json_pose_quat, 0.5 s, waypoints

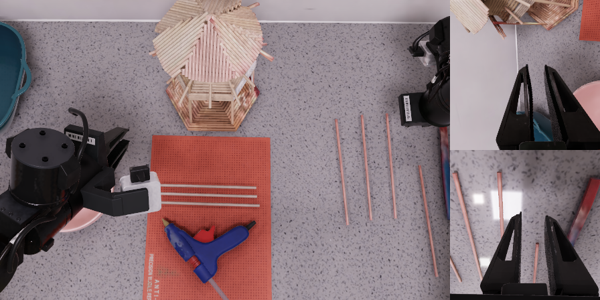R 451 -321 50, 9 1 -100, 4 -100 -1, 20. L 367 134 198, 70 -38 -60, -65 1 -76, 16. Camera 149 7 857, 30 -2 -95, 0 -100 2
{"right": {"position": [0.451, -0.321, 0.050], "rotation": [0.006, -0.999, -0.017, -0.044], "gripper": 0.020}, "left": {"position": [0.367, 0.134, 0.198], "rotation": [0.168, -0.571, 0.690, -0.412], "gripper": 0.016}}

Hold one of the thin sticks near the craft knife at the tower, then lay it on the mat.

{"right": {"position": [0.365, -0.332, 0.051], "rotation": [0.006, -0.999, -0.016, -0.046]}, "left": {"position": [0.367, 0.133, 0.198]}}
